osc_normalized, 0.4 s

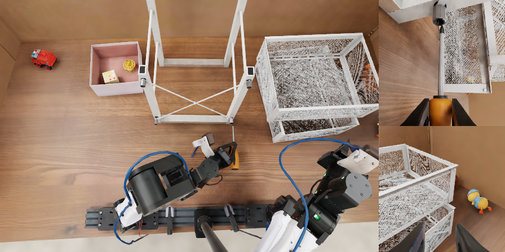R 175 -405 256, 75 -64 -18, -65 -76 0, 28. L 234 -114 68, 67 -70 -25, 1 -33 94, 20. Camera 19 47 893, 33 -1 -94, -2 -100 0

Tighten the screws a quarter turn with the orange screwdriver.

[0.000, 0.000, 0.000, 0.000, 0.000, 0.000, 0.42, 0.030, -0.010, 0.001, 0.000, 0.000, 0.000, 1.00]
